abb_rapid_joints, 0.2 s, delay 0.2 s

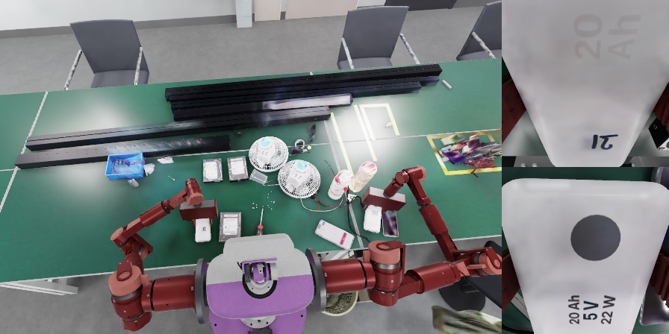R joints 132 -12 -123 -96 84 104 35, 326 -606 38, -8 3 -100, -36 -93 0, 74. L joints 39 69 -28 -105 -72 113 -73, 338 232 33, -25 0 -97, -1 -100 0, 71. Camera -98 21 1300, 50 -3 -87, -9 -100 -1
T_ROB_R: MoveAbsJ [132.3,-12.3,-123.4,-96.3,84.3,104.5,34.8], vmax, fine, tool0;
T_ROB_R: g_MoveTo 73.5;
T_ROB_L: MoveAbsJ [38.8,68.6,-28.4,-104.6,-71.5,113.1,-73.5], vmax, fine, tool0;
T_ROB_L: g_MoveTo 70.7;

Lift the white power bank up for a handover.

T_ROB_R: MoveAbsJ [135.1,-13.4,-117.8,-108.6,90.2,112.8,56.6], vmax, fine, tool0;
T_ROB_R: g_MoveTo 32.9;
T_ROB_L: MoveAbsJ [40.0,68.3,-27.6,-103.7,-70.3,111.8,-72.9], vmax, fine, tool0;
T_ROB_L: g_MoveTo 92.0;
